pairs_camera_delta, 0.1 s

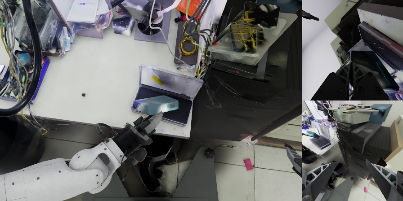R 407 110 665, -30 -49 81, 93 -33 15, 82. L 33 37 718, 76 -59 28, -47 -19 86, 2. Camera 800, 0 -36 -93

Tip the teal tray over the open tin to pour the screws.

L: position x=+0 y=-2 z=-1 rotation rx=-2.1 ry=+0.0 rz=+0.0 grip=-2
